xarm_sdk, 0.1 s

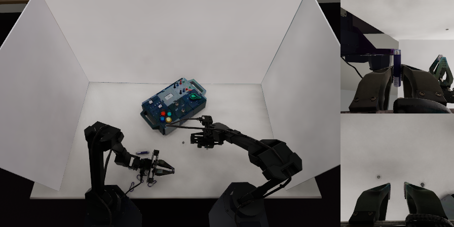R 260 -145 105, 2 13 -99, 5 99 13, 21. L 145 12 107, -17 -95 -26, 98 -17 -1, 12. Camera -127 5 1078, 51 0 -86, -3 -100 -2
right.set_servo_cartesian([259.8, -145.5, 105.3, 172.4, 0.7, 177.1])
right.set_gripper_position(269)
left.set_servo_cartesian([144.6, 12.3, 107.0, -176.8, 74.9, 83.0])
left.set_gripper_position(152)

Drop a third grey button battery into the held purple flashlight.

right.set_servo_cartesian([276.6, -176.6, 81.2, 172.9, -0.3, 177.5])
right.set_gripper_position(278)
left.set_servo_cartesian([144.4, 12.4, 107.1, -176.5, 74.9, 83.3])
left.set_gripper_position(0)
